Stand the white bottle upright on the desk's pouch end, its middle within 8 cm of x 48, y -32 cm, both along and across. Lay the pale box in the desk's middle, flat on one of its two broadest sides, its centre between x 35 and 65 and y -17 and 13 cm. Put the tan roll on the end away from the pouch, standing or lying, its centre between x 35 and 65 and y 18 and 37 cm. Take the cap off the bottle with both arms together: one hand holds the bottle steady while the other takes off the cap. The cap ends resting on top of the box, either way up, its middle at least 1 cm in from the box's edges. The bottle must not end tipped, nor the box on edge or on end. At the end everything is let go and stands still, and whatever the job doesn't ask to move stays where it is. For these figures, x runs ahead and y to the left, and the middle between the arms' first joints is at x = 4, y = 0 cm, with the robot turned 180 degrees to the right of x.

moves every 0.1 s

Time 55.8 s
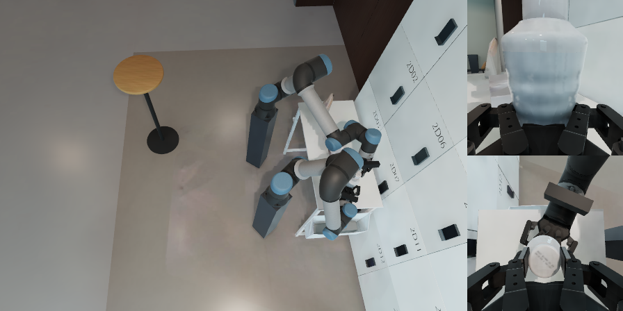C564 R682908418502594466400500494038 L687943427537500593593500463033

R498479558 L500503500
R497490580 L500504500
R496498596 L500505500
R496508602 L500504500
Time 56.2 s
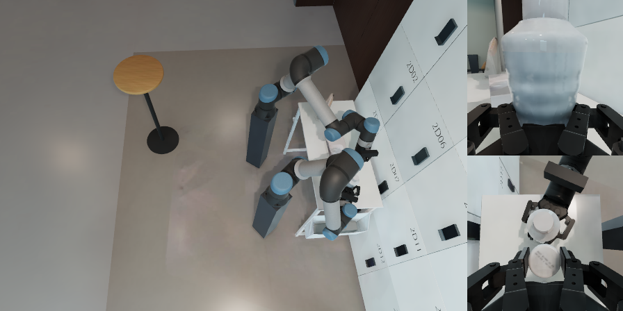C564 R681905435502594466400500494038 L687944427537500593593500463033

R495515604 L500503500
R495527599 L500502500500500500540
R495537593 L500501500500500500540
R496548581 L500501500500500500540
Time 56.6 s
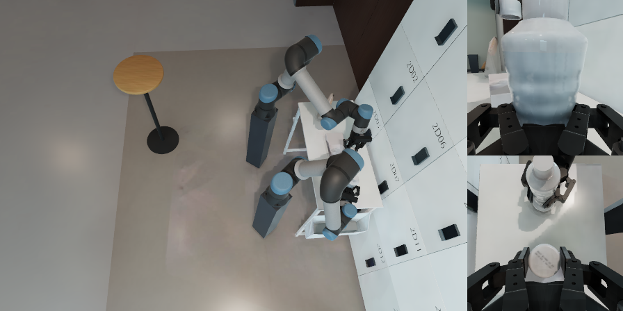C564 R680912458501594466400500494038 L687944427537500593593500463037

R497557571 L500501500500500500540
R497564557 L500500500500500500540
R498569546 L500500500500500500529
R498571535 L500500500500500500514
